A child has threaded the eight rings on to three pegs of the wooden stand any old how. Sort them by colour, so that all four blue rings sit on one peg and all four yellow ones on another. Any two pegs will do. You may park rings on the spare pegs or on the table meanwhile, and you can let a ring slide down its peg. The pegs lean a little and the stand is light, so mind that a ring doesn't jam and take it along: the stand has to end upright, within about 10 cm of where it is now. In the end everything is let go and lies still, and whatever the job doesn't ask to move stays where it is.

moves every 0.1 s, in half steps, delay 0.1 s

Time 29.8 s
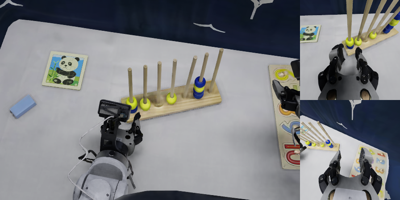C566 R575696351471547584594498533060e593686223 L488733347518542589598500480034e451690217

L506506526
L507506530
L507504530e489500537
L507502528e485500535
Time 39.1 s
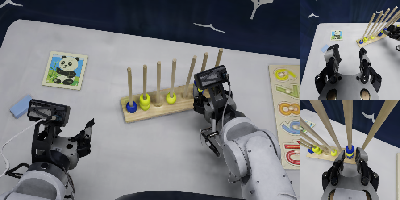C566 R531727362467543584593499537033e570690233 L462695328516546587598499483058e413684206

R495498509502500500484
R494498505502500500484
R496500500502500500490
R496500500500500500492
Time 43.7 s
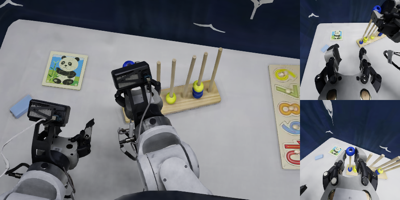C566 R488690354468517593595498532026e550691231 L462695328516546587598499483058e413684206

R499506510
R500508504490500497490
R502508500481500494490e508494521
R504500500488500495490e510494519
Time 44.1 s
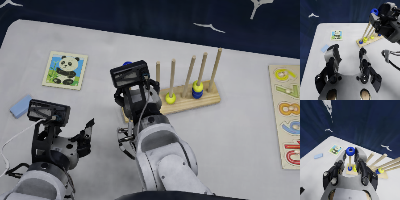C566 R487693355469524592595499532026e550690232 L462695328516546587598499483058e413684206

R502494502
hold
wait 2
R502504502486500495490
R500510500473500490490
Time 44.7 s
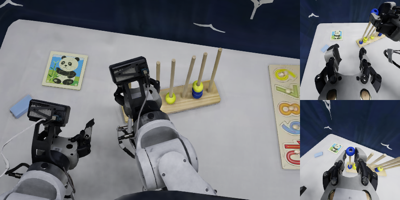C566 R488694354469530590594498533026e550689234 L462695328516546587598499483058e413684206

R498500502481500494514
R501494506492502499506
R509498487
R515498470e522512482
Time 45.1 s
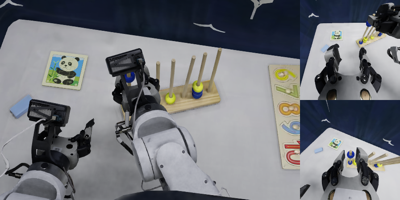C566 R487693354470539587595499533032e551688236 L462695328516546587598499483058e413684206

R533514461e539520468
R547532462
R575558483498498498500
R595576505498496498500
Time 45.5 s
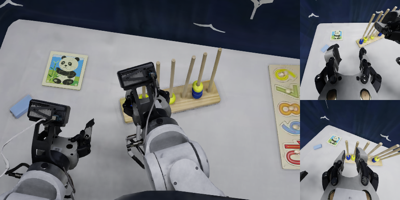C566 R498700348469539586594499535031e560691230 L462695328516546587598499483058e413684206

R612586520498498498500
R611592524496498498500
R611590524
R611588524498500496500
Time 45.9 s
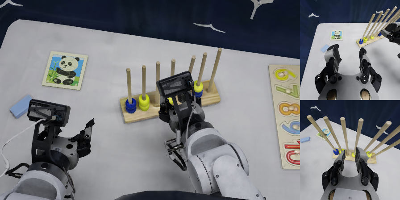C566 R516714352466540585593499537031e569692227 L462695328516546587598499483058e413684206

R596578519498498498500
R584566518
R558540515
R539526510
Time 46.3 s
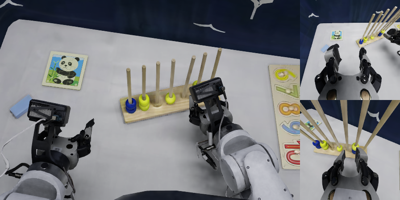C566 R531728355466542584592499538031e575691227 L462695328516546587598499483058e413684206

R517510507
R511502505
R504498502
R504498502
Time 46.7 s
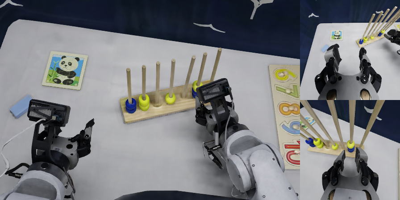C566 R533729355466541584593499538031e576691228 L462695328516546587598499483058e413684206

R504500502
R504500502
R504498502
R504500502
R504500502
R504500502
R504500502
R504500502
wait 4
R499502508
R495504514
R488506523
R484508526
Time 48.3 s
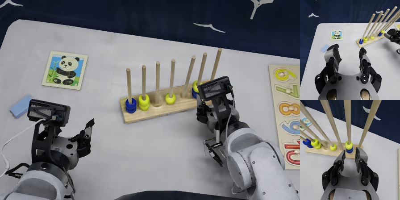C566 R533730358466541585593499537031e575690230 L462695328516546587598499483058e413684206

R484508526
R484504524
R486500517
R487498511
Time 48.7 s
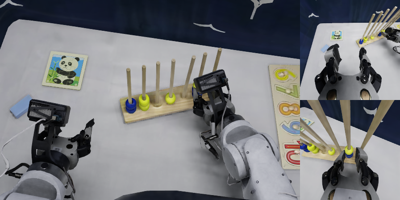C566 R531731363466541585593499537031e573689235 L462695328516546587598499483058e413684206

R492500505500498498487
R492500503500498498487
R496500500500500498491
R496500498500500500493
